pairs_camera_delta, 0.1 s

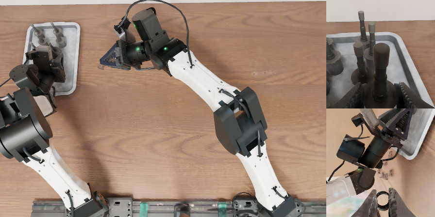R -170 -138 799, -91 17 37, 38 4 92, 14. L -374 -180 948, 10 -79 60, 100 8 -6, 26. Camera 888, -2 -32 -95

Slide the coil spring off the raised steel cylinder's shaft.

R: position x=+2 y=-1 z=+0 rotation rx=+0.1 ry=+0.0 rz=+0.4 grip=-14 | L: position x=-4 y=+3 z=+6 rotation rx=-1.1 ry=-0.5 rz=-1.4 grip=-26
